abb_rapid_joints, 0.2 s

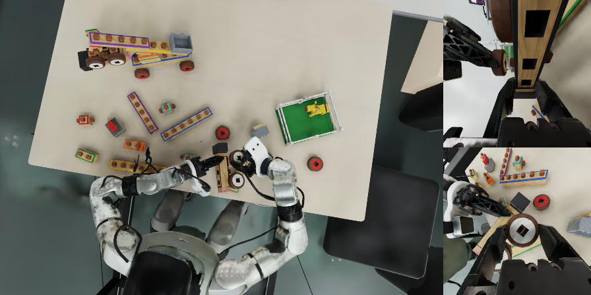R joints -63 -59 34 8 51 63 59, 306 -95 121, 8 73 -68, 80 -45 -40, 51. L joints -46 47 -57 -27 37 15 -30, 284 -38 94, 51 -74 -44, -25 37 -90, 31. Camera 268 -50 935, 7 1 -100, 25 -97 0
T_ROB_R: MoveAbsJ [-62.8,-58.6,34.2,7.5,51.0,63.2,59.1], vmax, fine, tool0;
T_ROB_R: g_MoveTo 51.3;
T_ROB_L: MoveAbsJ [-46.1,47.2,-57.0,-27.4,37.2,14.5,-29.8], vmax, fine, tool0;
T_ROB_L: g_MoveTo 31.3;

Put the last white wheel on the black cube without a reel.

T_ROB_R: MoveAbsJ [-62.6,-58.2,34.4,7.6,51.0,63.0,59.5], vmax, fine, tool0;
T_ROB_R: g_MoveTo 11.0;
T_ROB_L: MoveAbsJ [-46.1,47.3,-56.9,-27.3,37.1,14.5,-29.7], vmax, fine, tool0;
T_ROB_L: g_MoveTo 0.0;
